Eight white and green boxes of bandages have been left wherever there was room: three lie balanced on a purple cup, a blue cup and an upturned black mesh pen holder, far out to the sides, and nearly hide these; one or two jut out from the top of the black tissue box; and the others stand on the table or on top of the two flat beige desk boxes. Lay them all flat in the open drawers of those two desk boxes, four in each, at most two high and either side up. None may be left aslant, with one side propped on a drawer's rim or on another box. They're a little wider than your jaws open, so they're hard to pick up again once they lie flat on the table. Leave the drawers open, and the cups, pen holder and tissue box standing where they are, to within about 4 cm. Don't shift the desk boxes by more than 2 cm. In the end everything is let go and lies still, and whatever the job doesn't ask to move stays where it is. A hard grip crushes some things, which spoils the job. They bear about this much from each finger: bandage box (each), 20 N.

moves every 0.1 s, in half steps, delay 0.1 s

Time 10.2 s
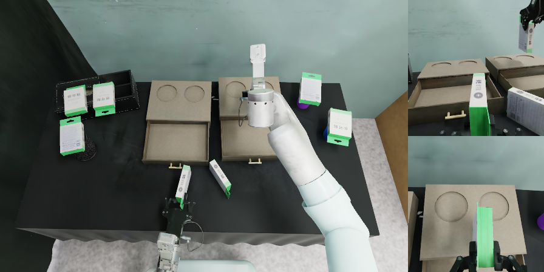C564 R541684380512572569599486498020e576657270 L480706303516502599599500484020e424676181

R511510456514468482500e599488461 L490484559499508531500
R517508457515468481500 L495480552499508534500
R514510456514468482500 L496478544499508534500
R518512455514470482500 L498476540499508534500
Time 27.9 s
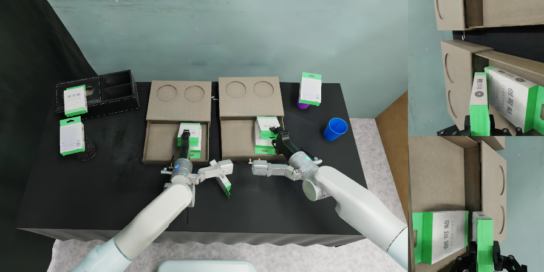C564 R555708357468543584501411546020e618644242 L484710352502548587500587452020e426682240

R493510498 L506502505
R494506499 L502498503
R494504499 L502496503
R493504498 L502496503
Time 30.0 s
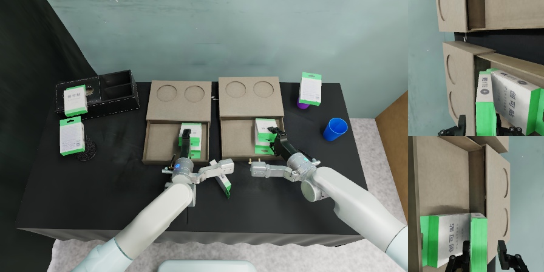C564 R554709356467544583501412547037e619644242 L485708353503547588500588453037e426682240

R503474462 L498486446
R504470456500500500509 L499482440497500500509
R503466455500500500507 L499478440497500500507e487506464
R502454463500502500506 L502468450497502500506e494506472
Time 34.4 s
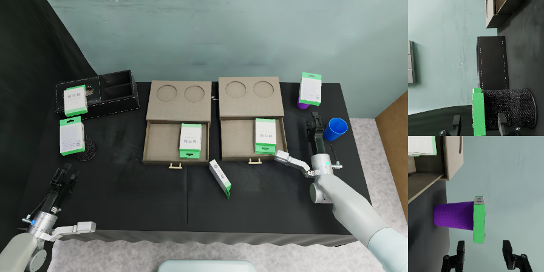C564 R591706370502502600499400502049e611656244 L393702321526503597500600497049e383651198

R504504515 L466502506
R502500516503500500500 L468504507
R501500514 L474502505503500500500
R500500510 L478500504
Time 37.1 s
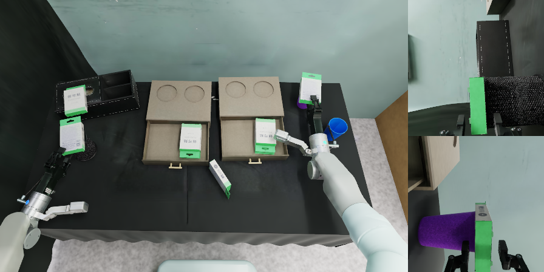C564 R594707389504500600499400500037e596660257 L385703336526502597499600498037e386658210

R500502503500500500490 L501500504500500500490
R498500501500500500490 L501498504500500500490
R498500501500500500490 L501498504500500500490
R500500500500500500490 L502496503500500500490
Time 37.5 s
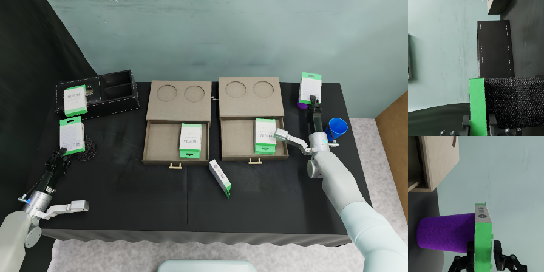C564 R594707390504500600499400500023e595660258 L385703337526502597500600498023e386659210

R500492500500500500490 L501490502500500500490
R500484500500500500491 L500482500500502500491
R500466497499500498492 L502468499498500501492
R499452496499500498495 L508460497498500501495
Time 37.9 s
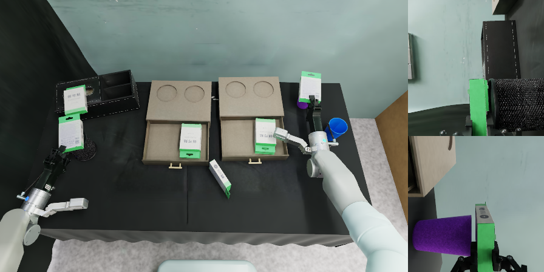C564 R593705390504500600499400500017e597659257 L386699338526501597500600499017e385657210

R489446493502500499495 L518456497498502501495
R484448489503500500505 L522462496498502501505
R489470493 L516480495
R502488499 L505500494
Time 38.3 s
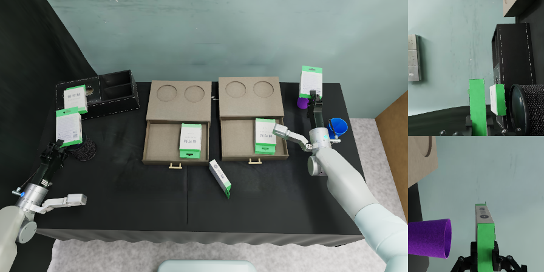C564 R590696388503499600498400499017e604655255 L389690339526500596500600500017e382652207

R506500501 L498508494
R504500499 L498506494
R504500499 L499506496
R504500499 L499508496
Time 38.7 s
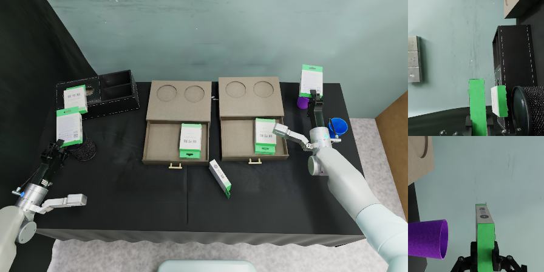C564 R590695388503499600499400499017e604655254 L389690338527500596500600500017e382652207

R504500499 L500506497
L499504498
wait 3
R494496472 L523498487492502499500
R489490443 L544496476484506499500
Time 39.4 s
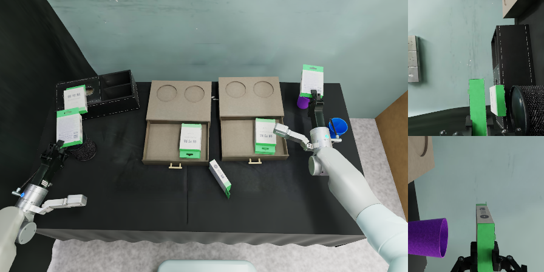C564 R591694387504499600498400499017e605654253 L389690338526502596500600498017e382651206

R491496456 L537492482490506500500
R484498457498500501500 L537496486490506500500
R473496445 L550498486486506498500
R464498431496498501500 L565494485483510498500
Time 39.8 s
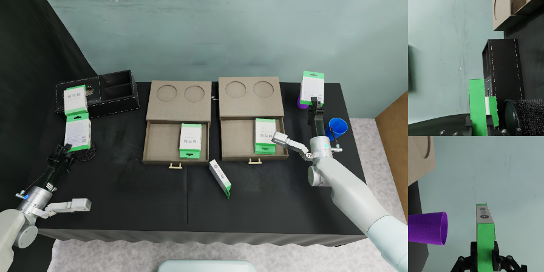C564 R588693378505499600498400499017e611652247 L397690334530511595500599488017e379645203

R477500454 L543496490489506499500
R474498457493496501500 L541494494492506499500
R467498447488496501500 L552500492486506498500
R457496437487494503500 L564494494483508498500
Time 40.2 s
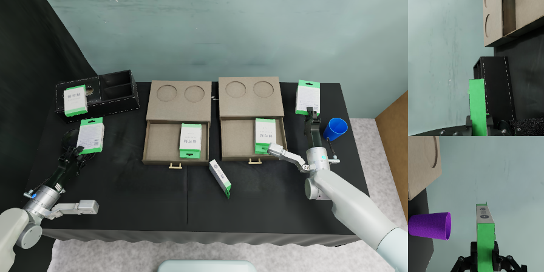C564 R582692367503503600498400503017e616649241 L407690332534520592501598478017e377640202

R471498459491496502500 L543494497490506497500
R468500462488496501500 L543496500492506499500
R459500453484496502500 L552502502486508498500
R447494445482494503500 L566490507485510497500
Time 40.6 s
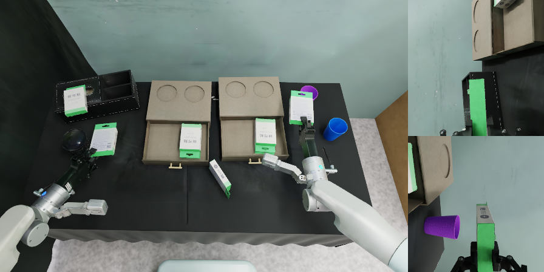C564 R575691358501512599499401512017e620645237 L417692330538530587501594467017e376638203

R466496466490496503500 L541484511493506498500
R461498469490496503500 L544486514494506499500
R451504462484496502500 L554494514487506500500
R434502457482492503500 L566488520488508497500
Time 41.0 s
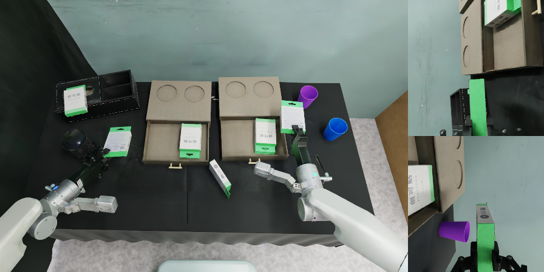C564 R567691350498522598500402522017e622643235 L427694331542539582500590457017e376638207

R459500473490494503500 L542484518495506496500
R455504482490496500500 L540486522495506496500
R442514481484496499500 L552496525489508499500
R419512477484492505500 L560494532489508496500
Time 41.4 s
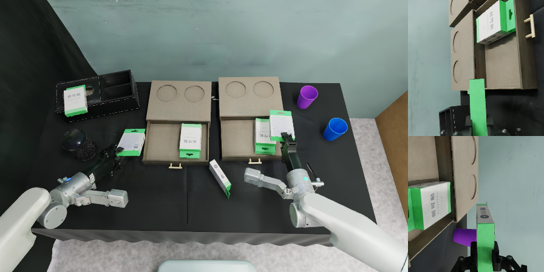C564 R560692345496531595500405531017e622642236 L435695332546545576499586449017e376641211

R447504488490494503500 L539484528496504495500
R449514499490494503500 L535492529498502497500
R439524507484494502500e473526534 L543506533494502499500
R426530506482494503500e465528543 L554508537493504498500
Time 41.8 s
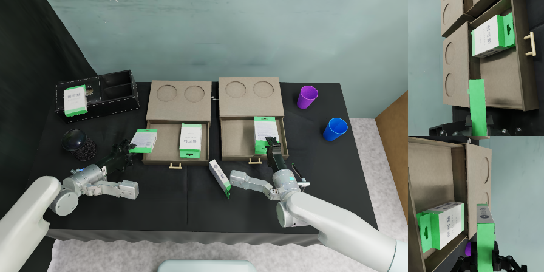C564 R546696342491542590501409542017e618644242 L445698336550552570498581442017e380650218

R452514507491496505500 L536496530
R461522518490496503500 L527504532
R459536532486494501500 L527522538
R451538538486494501500 L532528538
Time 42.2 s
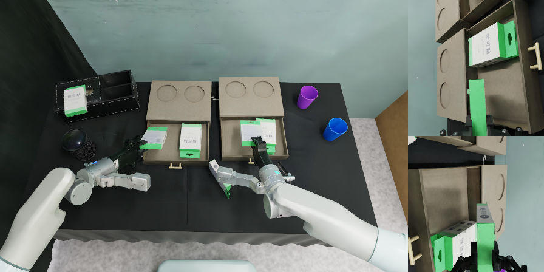C564 R537701345487550586501414551017e613648248 L452702341551554568497579439017e385657224

R467524526491496502500 L525512529
R479524522496498501500 L514508525
R489530521496498501500 L505510526
R489530519 L504512525
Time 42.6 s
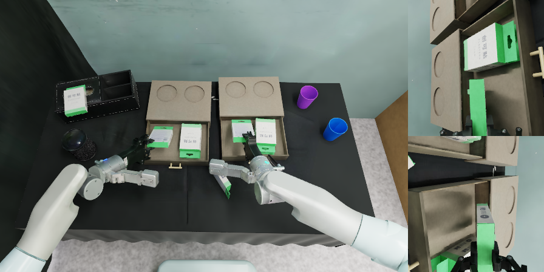C564 R532706350486555582501417555017e608650254 L455707345551554567497579439017e390662228

R494524515 L504506522
R490522510497498500500 L505502519
R491520507 L503500518
R492516506 L503498518
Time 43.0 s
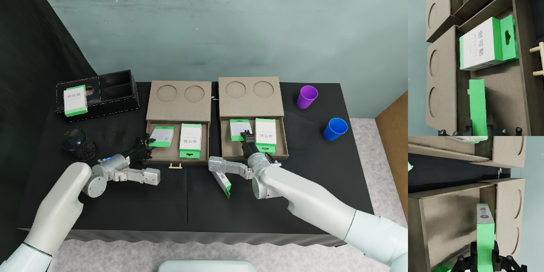C564 R531711354485556581500418557017e605651256 L455712347551554567497579439017e392664230

R493514508 L503496518
R492514506498500501500 L505496516
R492516506 L504498515
R492510503498498501500 L503496513
